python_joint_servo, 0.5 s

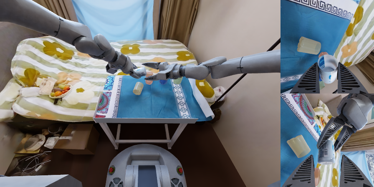R joints 35 -49 -124 -86 3 20 -12, 640 2 154, 49 78 -39, 43 18 89, 87. L joints -65 34 147 -97 103 -6 5, 645 55 140, 44 -46 -77, 90 28 35, 61. Base. Head 0 51. Camera 47 25 631, 65 1 -76, 1 -100 -1
right.servo_j([0.617, -0.857, -2.170, -1.495, 0.045, 0.348, -0.208])
right.gripper.move(0.087)
left.servo_j([-1.128, 0.588, 2.563, -1.693, 1.803, -0.107, 0.094])
left.gripper.move(0.061)
base.move(0.000, 0.000, 0.000)
head.move(0.000, 0.886)

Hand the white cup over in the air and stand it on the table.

right.servo_j([0.663, -0.940, -2.190, -1.572, 0.044, 0.352, -0.182])
right.gripper.move(0.088)
left.servo_j([-1.130, 0.585, 2.569, -1.697, 1.815, -0.105, 0.085])
left.gripper.move(0.058)
